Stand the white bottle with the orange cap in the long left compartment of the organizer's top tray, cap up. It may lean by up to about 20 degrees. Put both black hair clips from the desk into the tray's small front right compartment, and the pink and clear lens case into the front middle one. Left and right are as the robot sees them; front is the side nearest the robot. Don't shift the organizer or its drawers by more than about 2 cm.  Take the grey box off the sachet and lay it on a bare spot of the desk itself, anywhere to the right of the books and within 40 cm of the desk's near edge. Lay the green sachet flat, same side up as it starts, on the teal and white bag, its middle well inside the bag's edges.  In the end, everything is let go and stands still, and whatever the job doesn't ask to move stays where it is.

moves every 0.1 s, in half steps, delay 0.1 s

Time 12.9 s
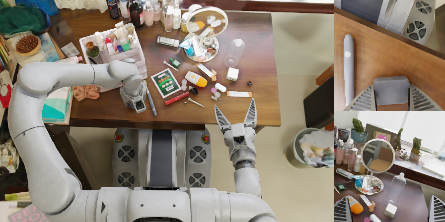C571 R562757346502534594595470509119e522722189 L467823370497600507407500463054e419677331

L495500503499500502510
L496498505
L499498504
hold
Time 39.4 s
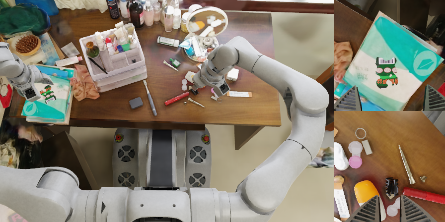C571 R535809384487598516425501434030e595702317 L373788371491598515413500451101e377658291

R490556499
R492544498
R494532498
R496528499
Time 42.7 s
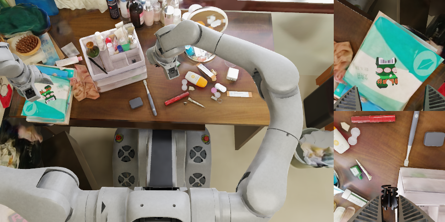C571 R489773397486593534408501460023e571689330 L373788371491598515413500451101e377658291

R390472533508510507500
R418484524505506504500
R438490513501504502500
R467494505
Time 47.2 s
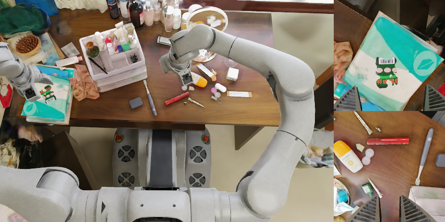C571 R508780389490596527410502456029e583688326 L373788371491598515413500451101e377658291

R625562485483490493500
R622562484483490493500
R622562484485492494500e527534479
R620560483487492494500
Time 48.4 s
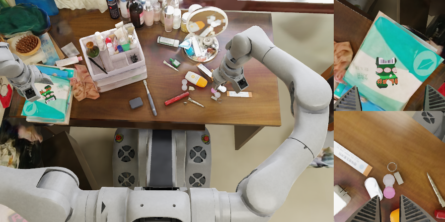C571 R558807383495600506417500444029e596696317 L373788371491598515413500451101e377658291

R500492508
R500492508
R498494506
R499494504
R499496504
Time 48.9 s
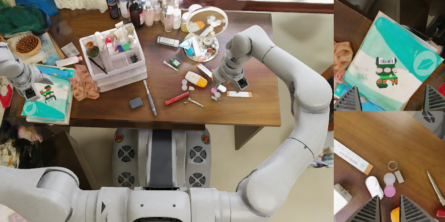C571 R558806384495600507417500444029e596696317 L373788371491598515413500451101e377658291

hold
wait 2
R504526493499498498500
R506552485497496497500
R504570480
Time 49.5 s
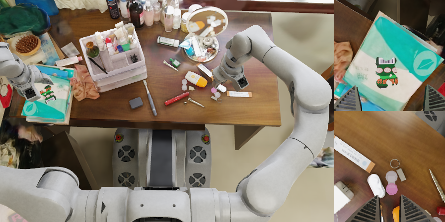C571 R558808385496600508417501444029e596696317 L373788371491598515413500451101e377658291

R503574482
R502560486
R502548486e491508504
R500534492e490500507
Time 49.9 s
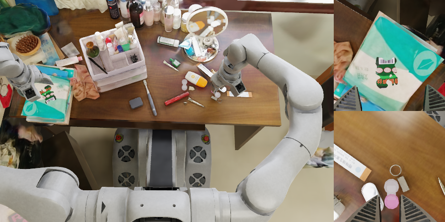C571 R559819383496600506418500443029e594701318 L373788371491598515413500451101e377658291

R493514504
R495510503
R496512499
R500512494
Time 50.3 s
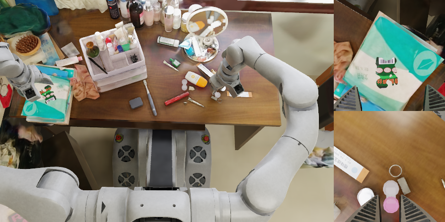C571 R558822384496600507418500443029e593701319 L373788371491598515413500451101e377658291

R503512490
R503510490498500499495
R503510490498500499495
R503510488498500499494
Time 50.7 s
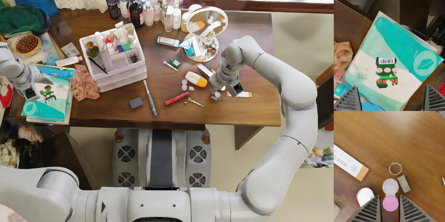C571 R557822385496600507418500443025e592701319 L373788371491598515413500451101e377658291

R505510489498500499494
R504508493498500499494
R502506492498500499494
R504506493499500498495
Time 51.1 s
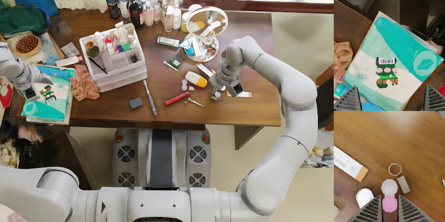C571 R557822384495600507418500443022e592701319 L373788371491598515413500451101e377658291

R504506493499500498507
R502506492
R502506492
R504506493
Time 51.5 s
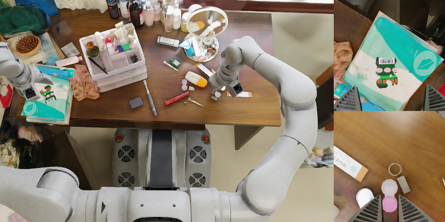C571 R557822385496600507418500443022e592701319 L373788371491598515413500451101e377658291

R505506491
R503506490
R502506492
R502506492
R505506491
R505506491
R502506492
R502506492
R504506493
R504506493
R501502496498498499514
R498498499498498499510
R498498501498500499505
hold
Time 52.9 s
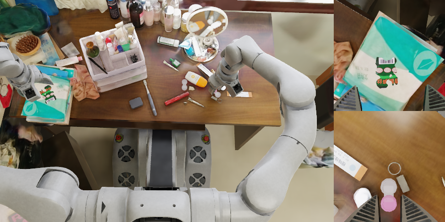C571 R557822385496600506418500443032e591701319 L373788371491598515413500451101e377658291

R501502496498500499495
R501504496498500499495
R503506497
R502508494
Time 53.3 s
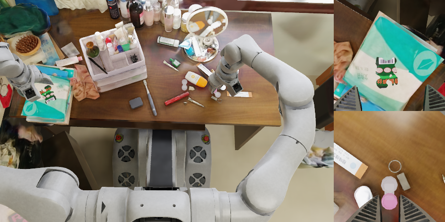C571 R557822386496600506418500443027e591701320 L373788371491598515413500451101e377658291

R502506492e499492502
R502504494e501490502
R496494507502500501495
R497496503502500501495
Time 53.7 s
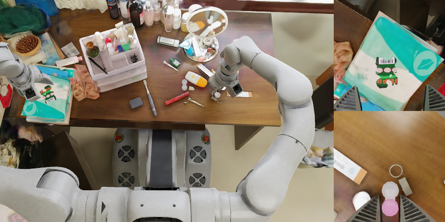C571 R557824384496600505418500443026e590701320 L373788371491598515413500451101e377658291

R499498502500500500494
R499498502500500500494
R499498502500500500495
R501498498500500500507
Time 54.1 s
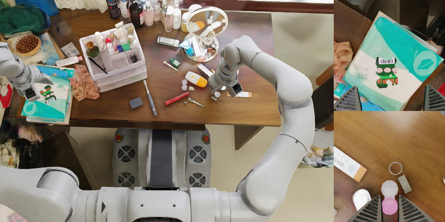C571 R557823385496600506418500443023e590701320 L373788371491598515413500451101e377658291

R502500499
hold
hold
hold
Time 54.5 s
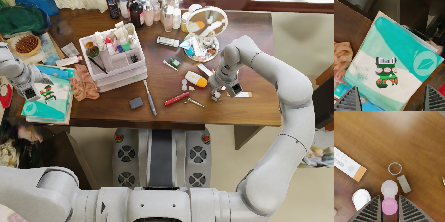C571 R557823384496600506418500443023e591700320 L373788371491598515413500451101e377658291

hold
R500472500
R500444500
R489420503
R472408509504500501500
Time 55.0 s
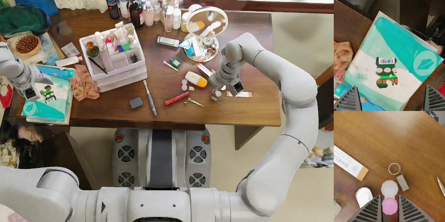C571 R557817384496600505418500443023e592697320 L373788371491598515413500451101e377658291

R437410515513502504500
R411418518519506506500
R394422521524508509500
R388424526528508510500
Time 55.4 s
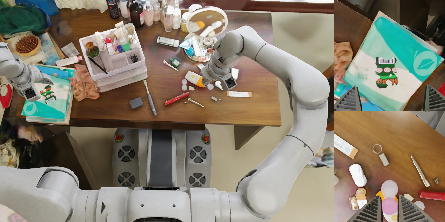C571 R543800386494599514416502446023e594691319 L373788371491598515413500451101e377658291

R387424523530508513500
R385424523530508513500
R383426522531508515500
R379430521533508516500
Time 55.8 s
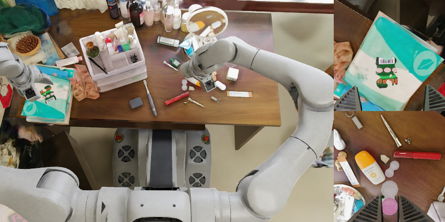C571 R521786391488593535412506453023e596689319 L373788371491598515413500451101e377658291

R374440517532510518500
R370454510530510519500e465546519
R366468509528508519500e449558525
R362486501526506518500
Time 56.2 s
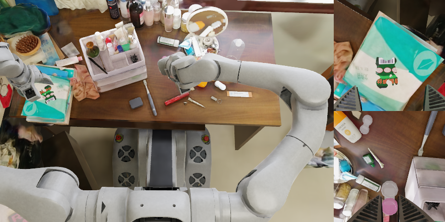C571 R497773396481580557408506461023e591693321 L373788371491598515413500451101e377658291

R358494502524506517500
R353500503522504517500
R366506502519504514500
R377512499515504513500
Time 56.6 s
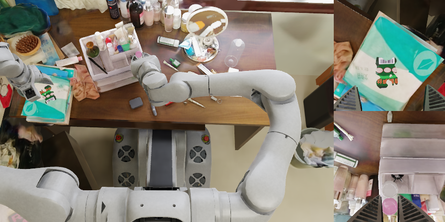C571 R471770400476565572406503466023e576704326 L373788371491598515413500451101e377658291

R407514496510502509500
R433512493505500506500
R466508494
R487506494e489496503
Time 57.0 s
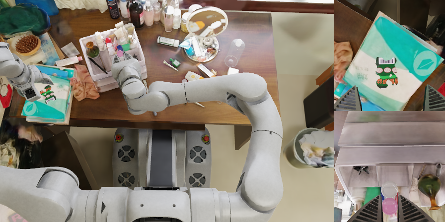C571 R455771401474559577405500468023e562710327 L373788371491598515413500451101e377658291

R499504496e497494503
R496498499
R494498498
R495498496
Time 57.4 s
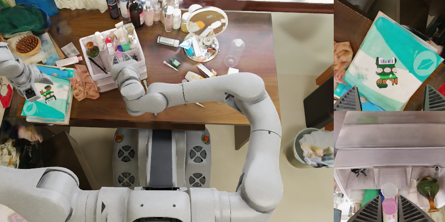C571 R455772400474559577405501468023e561710328 L373788371491598515413500451101e377658291

hold
hold
R496522501
R494544505
R497556503
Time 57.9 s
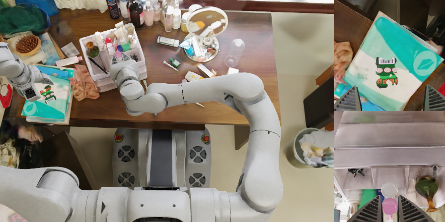C571 R454774401474558577405500468023e560711327 L373788371491598515413500451101e377658291

R498554501
R499544502
R499538502
R500522500500500500514e496500501
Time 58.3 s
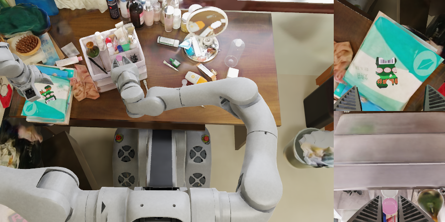C571 R453782402474559577405500468023e559715326 L373788371491598515413500451101e377658291

R501512496e498494501
hold
R499498502500500500496
hold
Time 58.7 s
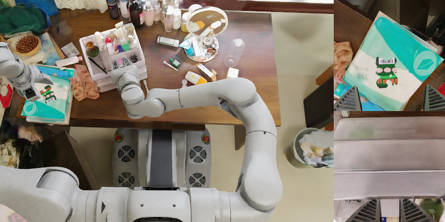C571 R453785402474559577405500468028e559715326 L373788371491598515413500451101e377658291

hold
hold
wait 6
R503478490
R506456481
